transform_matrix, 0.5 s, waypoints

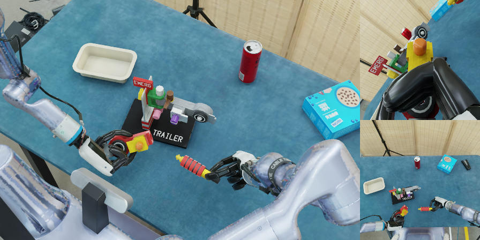R 319 -93 157, -37 89 -28, 76 12 -63, 21, tips -22 95 111, -42 112 137, -31 76 72, -48 78 65, -63 79 55. L 296 123 140, 93 -24 -27, -36 -59 -72, 31, tips 10 93 116, 31 118 140, 28 79 84, 44 75 72, 59 76 62. Camera -125 -304 1135, 46 31 -83, 55 -83 0
right matrix: 0.530 0.764 -0.368 0.319 0.446 0.118 0.887 -0.093 0.721 -0.635 -0.278 0.157; gripper: 0.021; thumb: -0.022 0.095 0.111; index: -0.042 0.112 0.137; middle: -0.031 0.076 0.072; ring: -0.048 0.078 0.065; little: -0.063 0.079 0.055
left matrix: -0.009 -0.361 0.932 0.296 -0.768 -0.595 -0.238 0.123 0.641 -0.718 -0.272 0.140; gripper: 0.031; thumb: 0.010 0.093 0.116; index: 0.031 0.118 0.140; middle: 0.028 0.079 0.084; ring: 0.044 0.075 0.072; little: 0.059 0.076 0.062

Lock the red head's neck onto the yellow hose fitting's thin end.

right matrix: 0.531 0.763 -0.368 0.319 0.446 0.118 0.887 -0.092 0.721 -0.635 -0.278 0.157; gripper: 0.000
left matrix: -0.388 -0.614 0.687 0.307 -0.825 -0.101 -0.556 0.082 0.411 -0.783 -0.467 0.171; gripper: 0.000
